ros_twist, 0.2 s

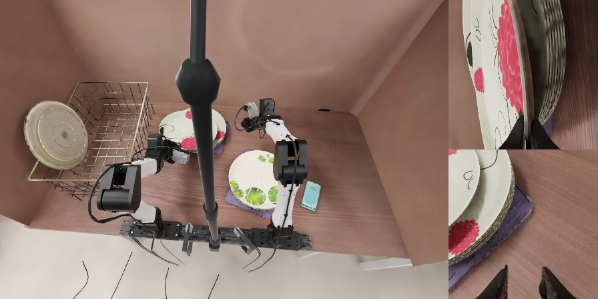R 522 -99 134, 51 49 -71, 57 -81 -14, 20. L 378 214 92, 75 -30 -59, -57 15 -81, 4. Camera -180 -30 964, 54 2 -84, 8 -100 2

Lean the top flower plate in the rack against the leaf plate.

right_twist: {linear: {x: 0.000, y: 0.000, z: 0.000}, angular: {x: 0.00, y: 0.00, z: 0.00}}
right_gripper: {position: 0.020}
left_twist: {linear: {x: -0.003, y: 0.000, z: 0.091}, angular: {x: -0.03, y: 0.03, z: -0.02}}
left_gripper: {position: 0.000}
